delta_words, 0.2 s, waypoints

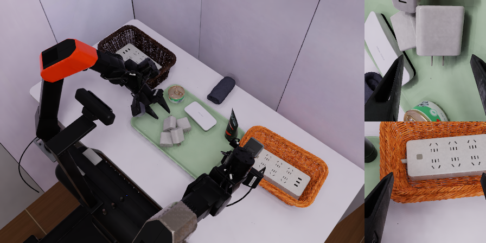R 202 912 457, 58 52 63, 73 0 -68, 77. L -76 1047 717, 61 70 -36, -75 66 2, 59. Camera 1115, 0 84 55, 100 0 0

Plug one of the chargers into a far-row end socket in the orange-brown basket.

R right 0 close 1 L right 2 down 4 tipaway 3 ccw 2 tipright 1 close 1
